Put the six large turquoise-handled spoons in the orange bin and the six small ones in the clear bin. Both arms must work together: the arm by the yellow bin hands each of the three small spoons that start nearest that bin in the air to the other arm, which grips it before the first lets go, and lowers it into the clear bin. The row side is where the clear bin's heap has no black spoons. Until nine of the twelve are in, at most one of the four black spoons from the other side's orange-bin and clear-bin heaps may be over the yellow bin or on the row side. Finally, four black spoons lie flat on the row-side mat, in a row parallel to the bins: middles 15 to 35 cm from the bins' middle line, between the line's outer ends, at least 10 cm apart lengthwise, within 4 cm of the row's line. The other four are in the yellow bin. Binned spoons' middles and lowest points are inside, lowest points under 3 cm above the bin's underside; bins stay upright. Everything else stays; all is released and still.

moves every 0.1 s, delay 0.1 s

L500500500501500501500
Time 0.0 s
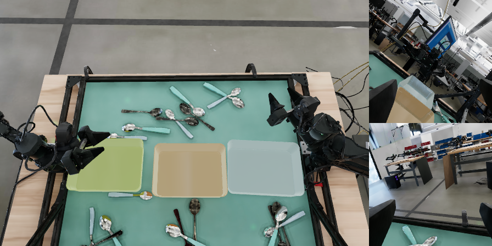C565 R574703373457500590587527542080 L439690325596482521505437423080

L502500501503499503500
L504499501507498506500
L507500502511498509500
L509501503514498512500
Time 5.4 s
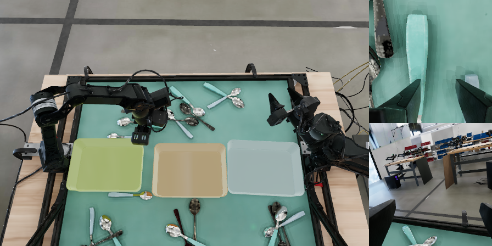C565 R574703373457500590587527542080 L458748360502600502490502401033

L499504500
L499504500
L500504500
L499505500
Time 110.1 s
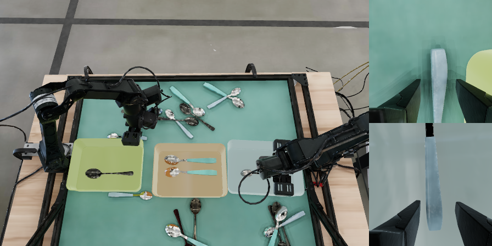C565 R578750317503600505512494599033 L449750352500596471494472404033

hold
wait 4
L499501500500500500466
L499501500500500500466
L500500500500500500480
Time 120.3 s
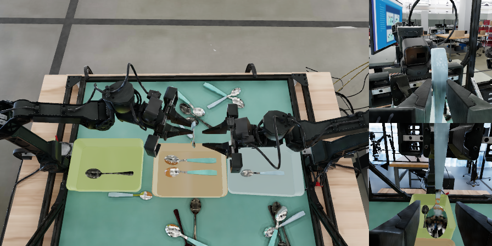C565 R508679324400503501501502600033 L502665323595497470470500404013

R500495501
hold
hold
hold
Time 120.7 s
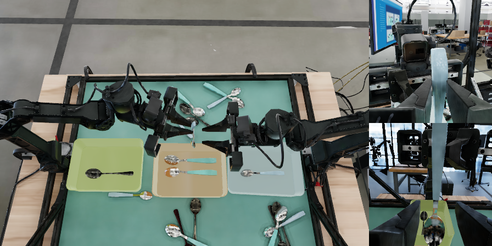C565 R508678324400502501501502600033 L502665323595497470470500404013

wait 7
R497500500
R494498500
R493498500
R494498500
R495499500
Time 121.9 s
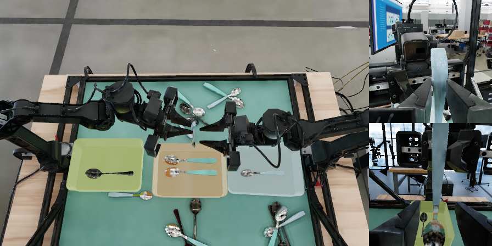C565 R506677324400501501501502600033 L502665323595497470470500404013

R495499500
R496499500
R496499501
R496499500
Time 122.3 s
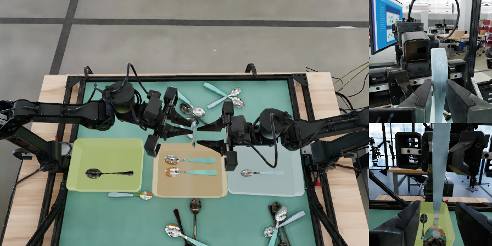C565 R504677324400502501501502600033 L502665323595497470470500404013

R496498500
R496499499
R496499499
R496499500
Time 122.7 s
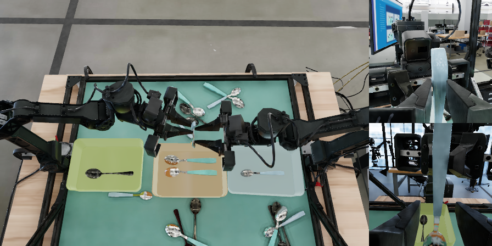C565 R502676324400502501501502600033 L502665323595497470470500404013

R496499500
R496498500
R496499500
R497500500
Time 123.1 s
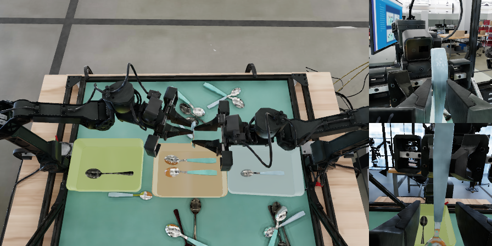C565 R501676324400501501501502600033 L502665323595497470470500404013

R498500501
hold
hold
hold
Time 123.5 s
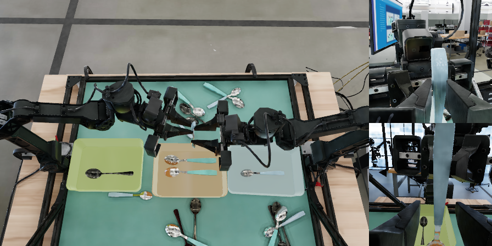C565 R500675324400501501501502600033 L502665323595497470470500404013

R500501500500500500467
R500501500500500500467
R500501500500500500480
R500500500500500500492
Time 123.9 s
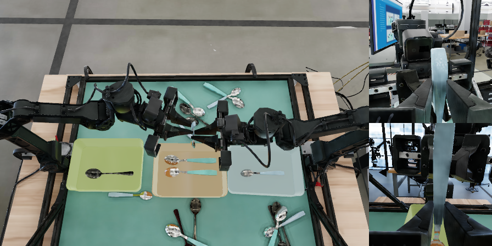C565 R500676324400501501501502600009 L502665323595497470470500404013

R500501500500500500492
R500500500500500500492
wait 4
L500500501500500500521
L501500500500500500521
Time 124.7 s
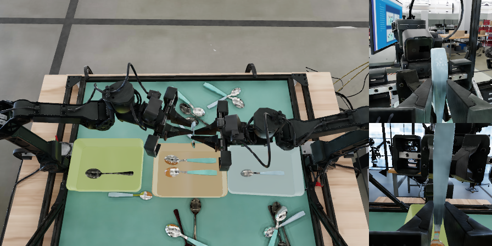C565 R500676324400501501501502600009 L502665323595497470470500404016

L500500499500500500517
hold
hold
hold
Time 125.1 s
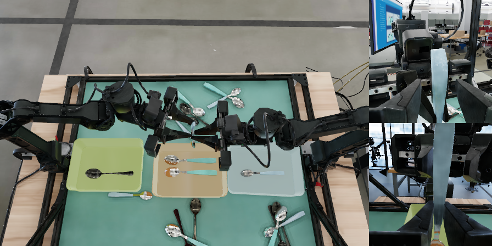C565 R500676324400502501501502600009 L502665323596497471470500404033

hold
L496496502
L492491503
L492491503
L492490502
L491490502
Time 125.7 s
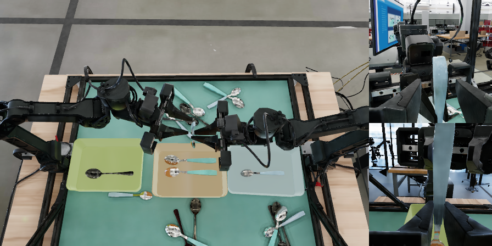C565 R500676324400502501501502600009 L499662324596497471471500404033

L491490502
L495495501
L499498501
L500500500
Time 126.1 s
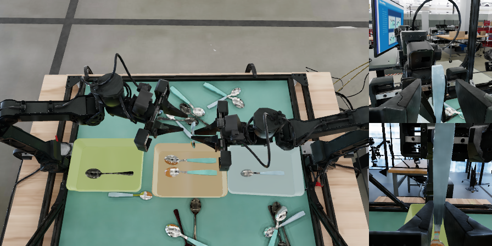C565 R500676324400502501501502600009 L497659325596497471471500404033

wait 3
R500502500
R500508500500500497492
R500517500500500492492
R501526500500500488492
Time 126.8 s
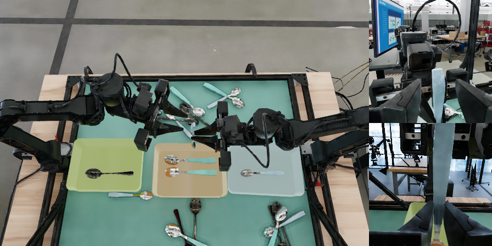C565 R501679324400506501501502600009 L497659325596497471471500404033

R503532501500500485492
R505538501499500483492
R509544501499500480492
R514548501500500478492
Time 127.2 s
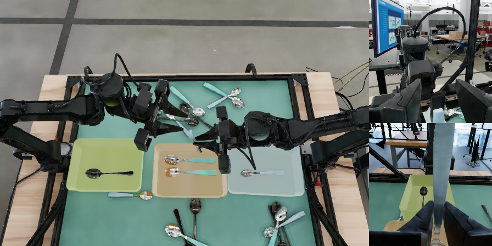C565 R503694324404529501502502600009 L497659325596497471471500404033

R519551502500501476492
R525552502499501474492
R530551502499501473492
R536549501499501472492
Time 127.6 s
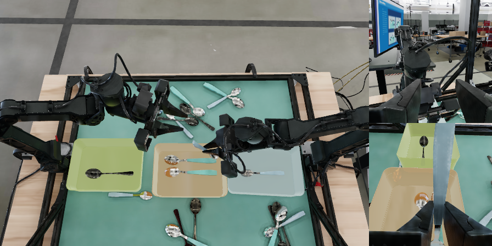C565 R514714325421561501504502600009 L497659325596497471471500404033

R541545501499501473492
R545541501499501473492
R548536501499501473492
R549530501499501474492
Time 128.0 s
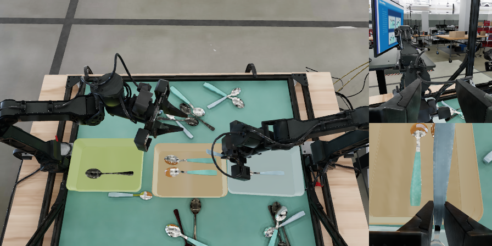C565 R532730325450586501506502600009 L497659325596497471471500404033

R550525501499502475492
R548519500499502476492
R545514500499501478492
R540509500500501481492
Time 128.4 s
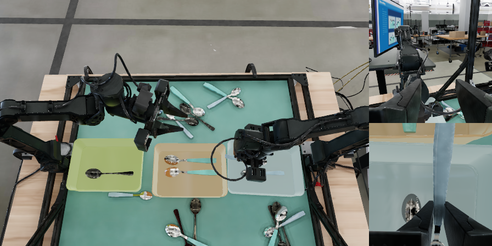C565 R552737325481598501508501600009 L497659325596497471471500404033

R535506500500501484492
R529504500500501487492
R521502500499500491492
R512501500500500495492
